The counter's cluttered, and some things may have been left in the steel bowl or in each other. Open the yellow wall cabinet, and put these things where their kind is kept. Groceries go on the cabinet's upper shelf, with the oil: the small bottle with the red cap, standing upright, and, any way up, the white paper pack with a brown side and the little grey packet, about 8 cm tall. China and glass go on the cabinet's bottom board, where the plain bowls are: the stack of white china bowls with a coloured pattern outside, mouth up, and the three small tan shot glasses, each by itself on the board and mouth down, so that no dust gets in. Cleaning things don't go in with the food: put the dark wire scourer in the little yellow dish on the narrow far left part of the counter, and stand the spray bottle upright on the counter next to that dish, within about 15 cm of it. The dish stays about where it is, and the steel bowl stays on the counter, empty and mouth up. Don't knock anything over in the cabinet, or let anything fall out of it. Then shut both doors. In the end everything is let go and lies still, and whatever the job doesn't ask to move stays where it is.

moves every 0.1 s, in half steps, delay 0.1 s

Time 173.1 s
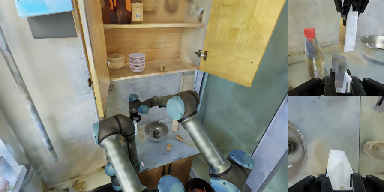C530 R475717500497599510405500469035 L458735457516536592599500483023

hold
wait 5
R502488498500502504490
R505478493501506506490
R505468491499508510490
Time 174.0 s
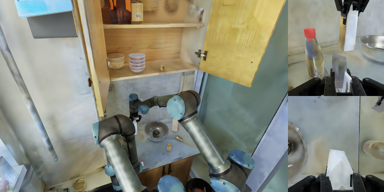C530 R475716500496599510405499470035 L458735457516536592599500483023

R505470493499510508490
R505468493499508510490
R507470493501508508490
R505472493501508508490
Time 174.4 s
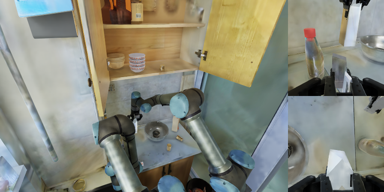C530 R476710499491599510403494475035 L458735457516536592599500483023

R507474491501508508490
R509474489499508508490
R513472489499508508490
R511474489499508508490
